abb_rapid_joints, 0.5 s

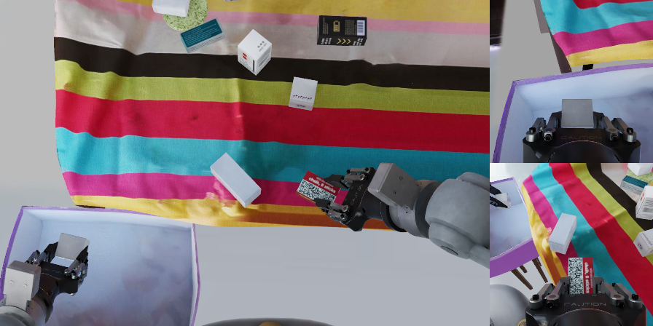R joints -25 26 -38 123 50 -40 -5, 349 -68 83, 29 52 -80, 88 -48 0, 31. L joints -6 -11 110 -111 -76 -19 -26, 284 339 -54, 59 -14 -79, -23 -97 0, 44. Camera 100 48 1222, 25 0 -97, 0 -100 0
T_ROB_R: MoveAbsJ [-24.6,25.5,-38.4,123.3,50.3,-39.6,-5.0], vmax, fine, tool0;
T_ROB_R: g_MoveTo 31.4;
T_ROB_L: MoveAbsJ [-6.1,-10.5,109.9,-111.5,-75.8,-19.2,-26.5], vmax, fine, tool0;
T_ROB_L: g_MoveTo 43.6;

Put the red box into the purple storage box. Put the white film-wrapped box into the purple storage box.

T_ROB_R: MoveAbsJ [-19.6,24.8,-44.1,123.3,52.6,-37.9,-3.2], vmax, fine, tool0;
T_ROB_R: g_MoveTo 0.0;
T_ROB_L: MoveAbsJ [3.0,-19.6,105.2,-103.9,-80.3,-25.3,-29.1], vmax, fine, tool0;
T_ROB_L: g_MoveTo 0.1;
